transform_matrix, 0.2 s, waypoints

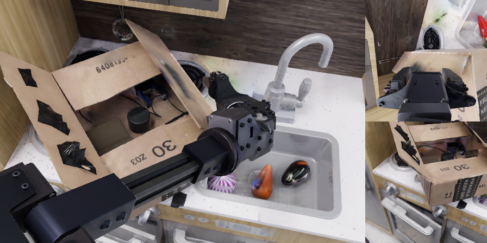R 392 -113 187, 70 42 -58, -50 -29 -81, 53. Camera 27 -161 624, 58 15 -80, 26 -97 0
matrix: 0.511 -0.504 0.696 0.392 -0.859 -0.292 0.420 -0.113 -0.009 -0.813 -0.582 0.187; gripper: 0.053

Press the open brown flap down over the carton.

matrix: 0.520 -0.507 0.688 0.382 -0.854 -0.297 0.427 -0.090 -0.012 -0.809 -0.588 0.178
